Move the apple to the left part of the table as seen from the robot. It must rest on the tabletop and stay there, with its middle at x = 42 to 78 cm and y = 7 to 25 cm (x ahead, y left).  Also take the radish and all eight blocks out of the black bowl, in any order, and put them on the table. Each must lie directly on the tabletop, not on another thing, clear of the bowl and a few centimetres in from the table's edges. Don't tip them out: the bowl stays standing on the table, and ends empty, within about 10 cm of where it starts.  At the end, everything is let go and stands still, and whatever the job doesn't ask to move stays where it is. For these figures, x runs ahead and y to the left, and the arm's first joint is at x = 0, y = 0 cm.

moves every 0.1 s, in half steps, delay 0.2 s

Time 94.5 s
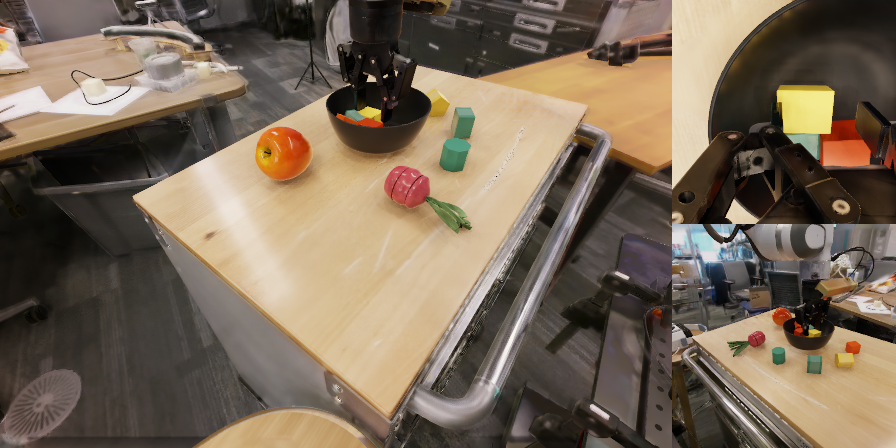C545 R515567384502600502568500426056e594453309

R496520506
R498520504
R498520504
R498520504
R498520504
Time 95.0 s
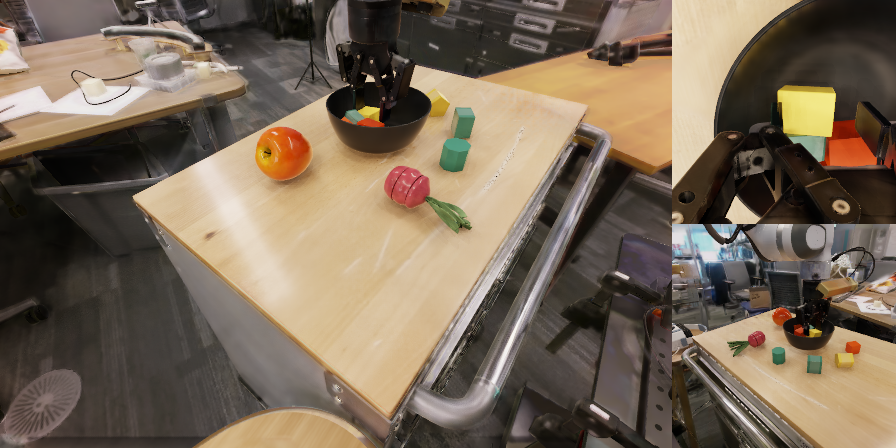C545 R514567385501600502568501426056e594453309

R498520504
R498520504
R498520504
R498520504
R500508502
R502498500
R500492502
R500486502
R500482502
R500478502
R500478502
R500480502
R502484500
R502484500
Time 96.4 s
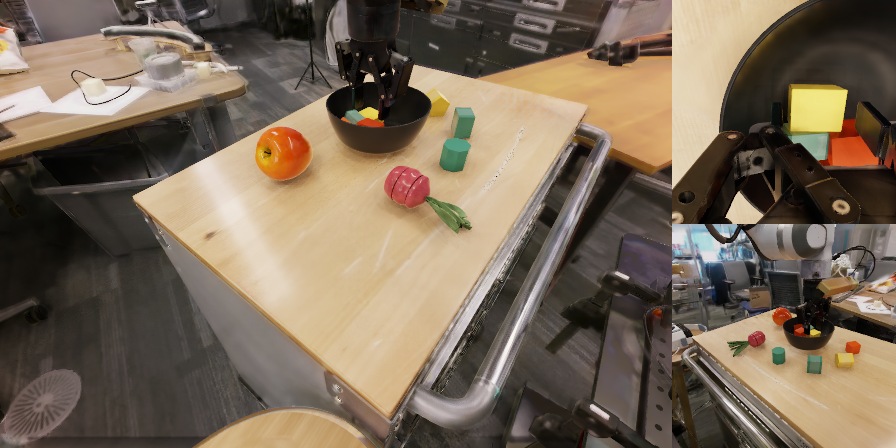C545 R514566385501600502568501426056e594453309

R502486498
R502486498
R500486500
R500490500
R500494498
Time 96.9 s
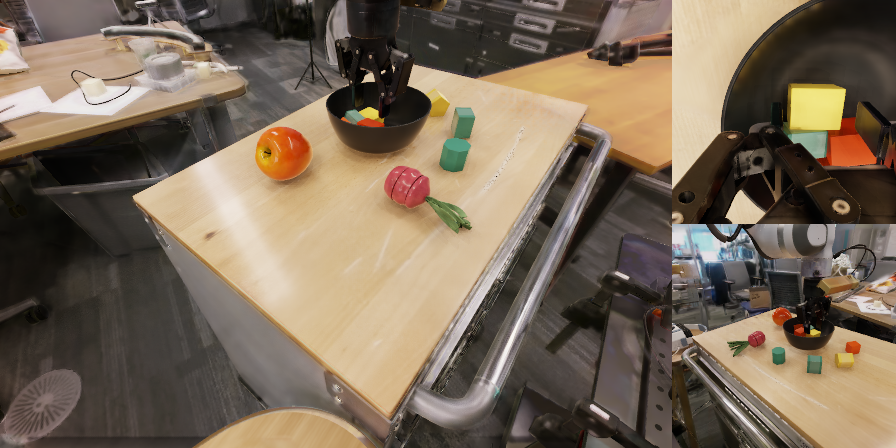C545 R514565385502600501568500426056e594453309

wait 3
R500504500
R498506502502498504500
R498510502502496506500
R498514504504496506500
R498518502504496506500
R500520502502496506500
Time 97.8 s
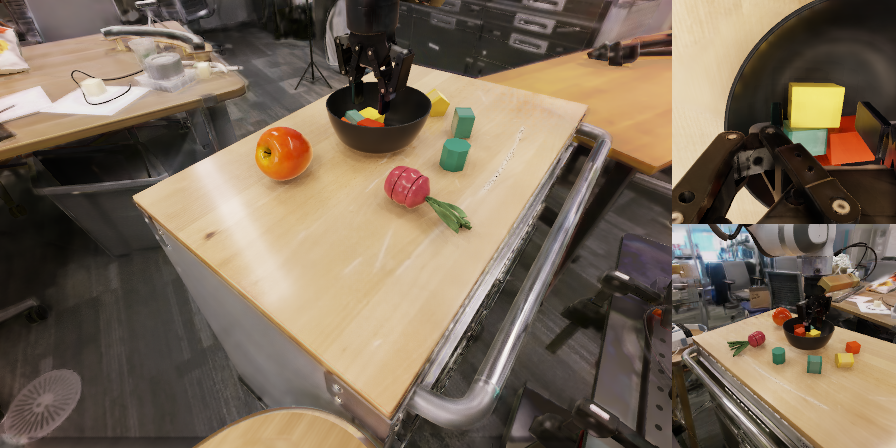C545 R514565385502600501568500426056e594453309

R500520502502496506500
R500520504502496506500
R500522502502496506500
R500522502502496506500
R500524500502496504500
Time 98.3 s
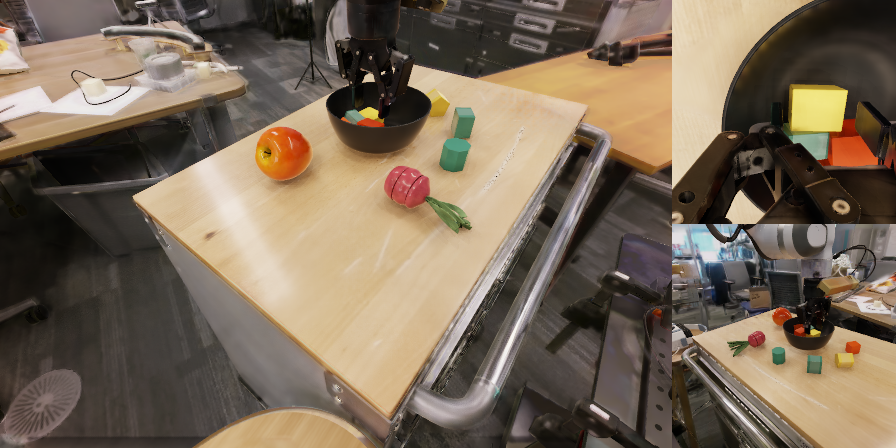C545 R514566385501600502568501427056e594453309

R502524500502496504500
R500520502502496504500
R498516504502496504500
R498514504502496504500
R498512506502496504500
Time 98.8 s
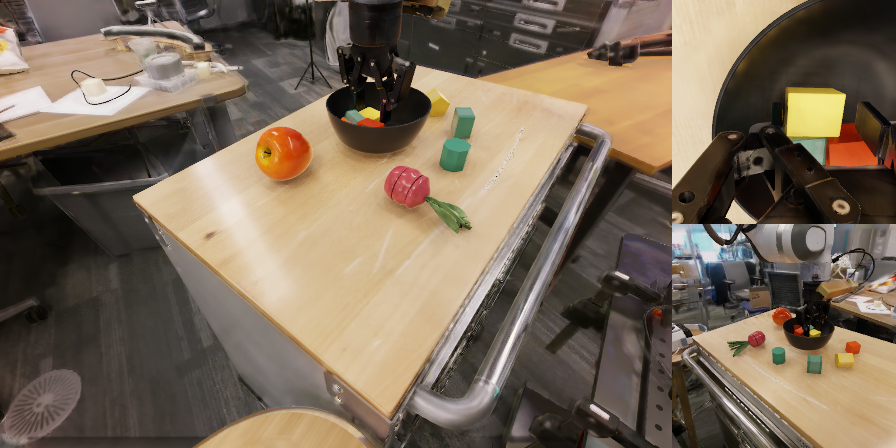C545 R515568385501600502568501427056e594453309

R498512506502496504500
R498512504
R498510502
R498506500
hold
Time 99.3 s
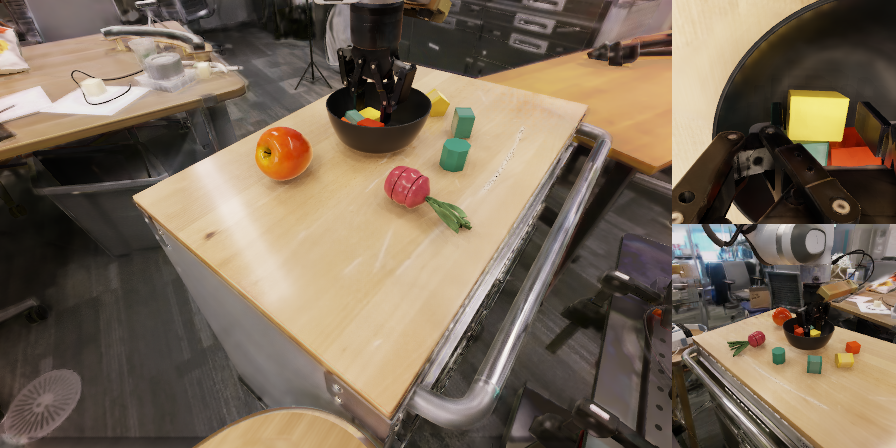C545 R515569385500600503569502428056e594453310

hold
hold
hold
R500500500500502502460
R500500502500502502460
R500500500500502500460
